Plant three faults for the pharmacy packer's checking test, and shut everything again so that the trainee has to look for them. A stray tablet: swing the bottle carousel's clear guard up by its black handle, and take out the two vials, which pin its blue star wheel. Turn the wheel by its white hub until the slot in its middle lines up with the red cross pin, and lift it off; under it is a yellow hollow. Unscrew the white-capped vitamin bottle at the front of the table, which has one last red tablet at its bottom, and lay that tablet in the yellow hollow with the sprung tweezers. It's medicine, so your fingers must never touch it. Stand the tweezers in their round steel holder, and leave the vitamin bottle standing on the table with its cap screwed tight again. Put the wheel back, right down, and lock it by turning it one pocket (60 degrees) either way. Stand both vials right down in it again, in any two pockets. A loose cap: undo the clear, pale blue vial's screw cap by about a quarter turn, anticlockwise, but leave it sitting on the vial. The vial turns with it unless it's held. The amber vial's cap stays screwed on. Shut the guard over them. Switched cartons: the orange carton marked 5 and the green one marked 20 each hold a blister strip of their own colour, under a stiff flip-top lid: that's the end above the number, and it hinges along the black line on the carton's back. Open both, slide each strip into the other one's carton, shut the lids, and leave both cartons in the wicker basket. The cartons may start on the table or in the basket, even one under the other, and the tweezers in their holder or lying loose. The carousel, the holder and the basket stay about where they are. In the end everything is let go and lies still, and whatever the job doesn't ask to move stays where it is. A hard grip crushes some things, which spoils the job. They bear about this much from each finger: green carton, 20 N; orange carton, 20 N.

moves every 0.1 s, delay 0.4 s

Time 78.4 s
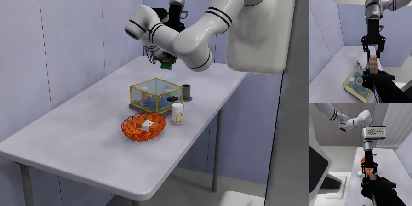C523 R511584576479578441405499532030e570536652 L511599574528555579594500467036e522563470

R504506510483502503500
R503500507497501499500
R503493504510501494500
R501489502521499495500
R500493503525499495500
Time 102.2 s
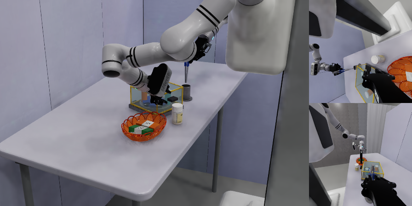C523 R532612610448543426418499557017e616558644 L511629561550558565465582454031e515564490

R498514497 L506506507500500500494
R499511497 L503503502500500500494
R499505497499499500524 L501501500500500500493
R500502497499499500524
R500499498500499500516
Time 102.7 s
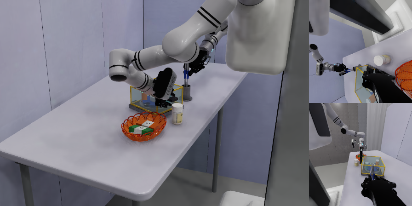C523 R532624610448543426418500557017e609562642 L515634567550558565465582455030e517566493

hold
hold
hold
hold
hold
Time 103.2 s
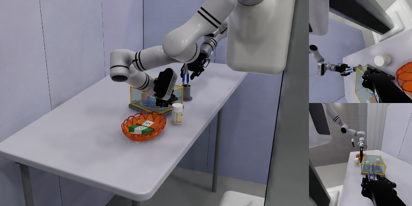C523 R532626609449542425417500556039e606562641 L515634568550557565465582455023e518567494

hold
hold
hold
hold
hold
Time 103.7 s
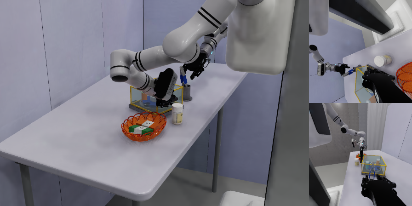C523 R532626609449542425417500556039e607562642 L516634568550557565465582455023e518567493

R505494509503501498500 L496488503495491493500
R510489518507501495500 L493476507490483486500
R508493516519500487505 L490469510490480484500
R502496505519500488505 L493479507495488491500
R498495500524499487500 L491479508495488491500
R500499502520501488500 L493485505496490492500
R495493501524497489500 L487479511496487491500
R498497504520500488500 L490486508497490492500
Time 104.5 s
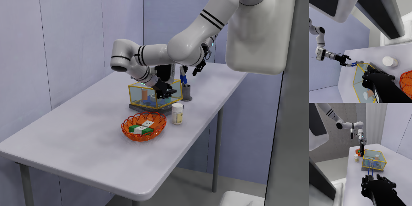C523 R534623613455559433418503557042e614556646 L513626570546558567490579439023e520568491

R492491501525496487500e443485515 L485479514496487492500
R497496504520499488500e450492507 L489485510496490493500
R489490499527496487500 L480479518497487493500e491494501
R495492500535500477500 L474474524494480486500e488491504
R487488494524494487500 L463471534494477486500
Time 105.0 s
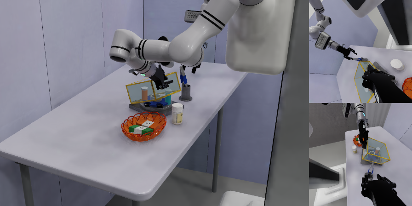C523 R535622614478591464422505562043e602544654 L509618574541558571521569431023e520568490

R491493496510495496500 L461476535494477486500
R499499500 L459484537495478487500
R500500500 L459489538496479488500
L465495533497482489500
L471500529497485490500
